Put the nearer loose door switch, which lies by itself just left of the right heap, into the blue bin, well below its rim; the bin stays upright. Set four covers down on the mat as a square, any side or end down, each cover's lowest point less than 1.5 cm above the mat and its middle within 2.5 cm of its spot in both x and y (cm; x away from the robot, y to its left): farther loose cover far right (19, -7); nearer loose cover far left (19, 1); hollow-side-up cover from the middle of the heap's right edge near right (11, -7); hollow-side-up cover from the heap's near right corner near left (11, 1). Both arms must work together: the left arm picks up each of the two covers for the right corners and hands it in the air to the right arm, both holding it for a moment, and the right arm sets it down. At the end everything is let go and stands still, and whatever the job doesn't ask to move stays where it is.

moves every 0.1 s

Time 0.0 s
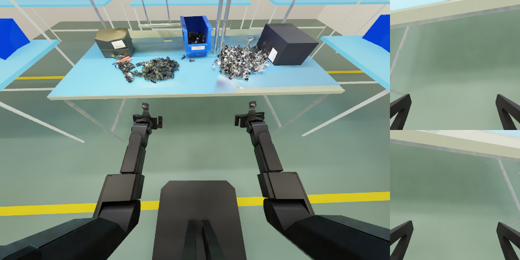C560 R575631351509553584598483500099e582607233 L435634348489556582599515502099e433607231

R500493500e500493500 L500493500e500493500 B500500498
R500485501e500486501 L500486499e499486500
R500478501e500479501 L500479499e499479500
R500473500e500473500 L500474500e500473500
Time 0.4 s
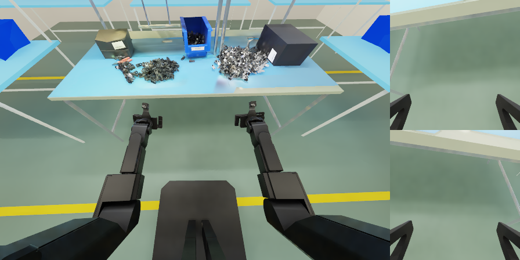C560 R575631351509553584598483500099e582607233 L435633348489556582599515502099e433607231

R500469500e500469500 L500470500e500469500
R500464501e500465500 L499465499e500465500
R500461501e500461501 L499462500e500461500
R499457501e500457500 L500458501e500457500
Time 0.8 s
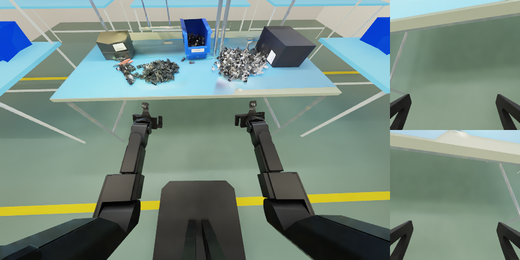C561 R575630350510554583599483499099e581607233 L435632348489557581599515502099e432607231

R500456501e500454500 L499457501e500453500
R500456502e499450500 L499457501e501450499
R498457502e497446500 L500456501e503446499
R498456502e496443500 L500456502e504443499
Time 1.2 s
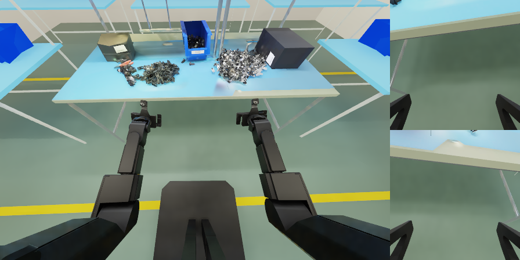C560 R575625346511554583599483498099e581606229 L434627345490557581599515501099e429606229

R498455503e495439500 L500456502e504439499
R498454503e494435499 L500456502e505435499
R498461504e493439499 L500462503e507438499
R498467504e491442499 L501469503e509442499
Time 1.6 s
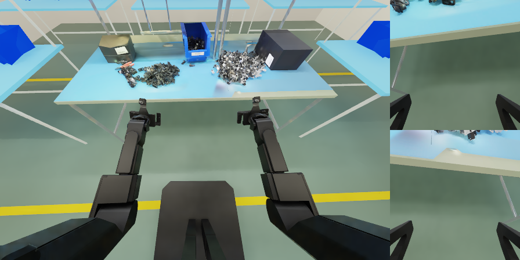C560 R575622352509554584599483500099e585605235 L435624348488557581599515504099e431605231

R498466504e491438499 L500467502e509438499
R498469503e491441499 L500470502e509441499
R498465503e491437499 L500466502e509437499
R498468503e491440499 L500469502e509440499
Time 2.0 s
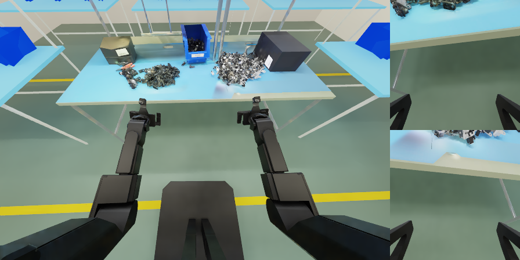C560 R573618349512554583598483497099e579601232 L432620349491557582599515501099e425601233

R497464504e491436499 L500465502e509436499
R498467503e491439499 L500468502e509439499
R498469504e491442499 L500471503e509442499
R498468504e491440499 L500470502e509440499
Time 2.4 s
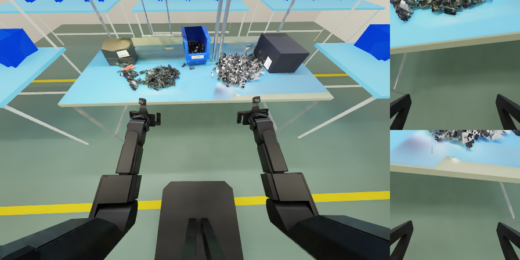C560 R575622351510554584599483499099e583605234 L435624348489556582599515502099e429605232

R499471503e491443499 L500473502e509443499
R498474503e491446499 L500475502e509446499
R499477503e491449499 L500479501e509449499
R499480502e491452499 L499481501e508452499
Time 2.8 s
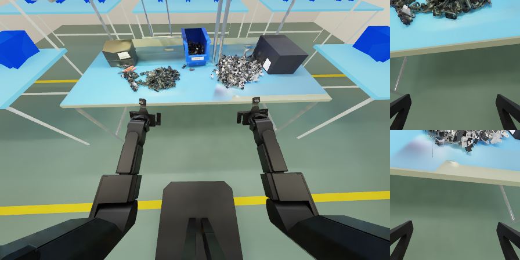C560 R573623349510553584599483499099e581606232 L433625347490556582599516502099e427606231

R500481501e492455499 L500483500e508455499
R499481501e492458499 L500483500e508458499
R499482501e492461499 L501483500e508461499
R499482501e493464499 L500482500e507464499
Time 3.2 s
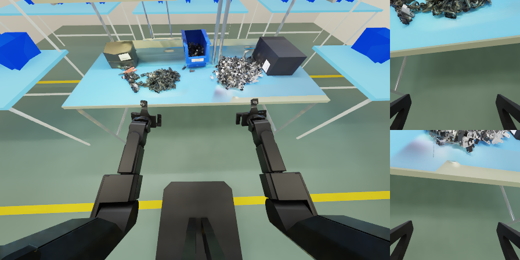C560 R577628349509553584598483500099e586608232 L437630346489556582599516502099e433608230

R501482501e495466499 L499482500e505466499
R502482500e496469499 L499483500e504469499
R500482500e496472499 L500484500e503472499
R499483500e497475500 L501484499e503475499
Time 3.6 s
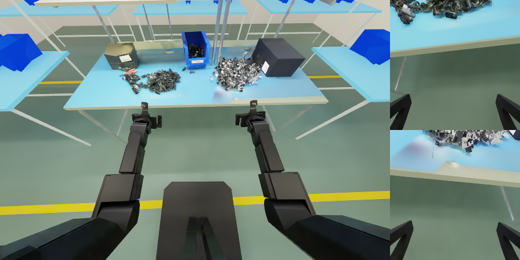C560 R575627351510553584598483499099e582604233 L435629348489556582599516502099e431604231

R499484500e498477500 L500483499e502477499
R501484500e499480499 L500483500e501480499
R500485500e499483499 L499486500e501483499
R500487500e500486499 L500488500e501486499
